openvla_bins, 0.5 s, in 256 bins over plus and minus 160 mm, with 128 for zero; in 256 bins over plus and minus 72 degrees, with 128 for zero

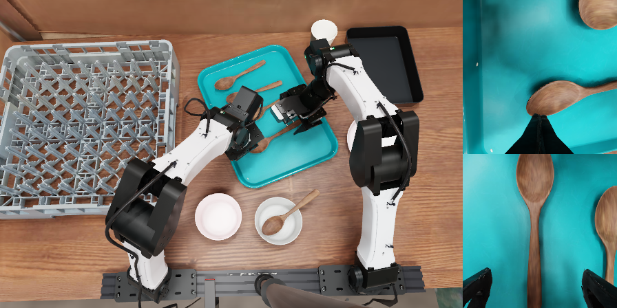R 161 -90 906, -37 45 81, -53 -82 21, 67. L 47 -24 894, 29 15 95, 80 -58 -15, 0. Camera 891, -3 -34 -94

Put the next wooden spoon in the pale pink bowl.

128 130 132 127 128 128 205 128 128 128 128 128 128 0
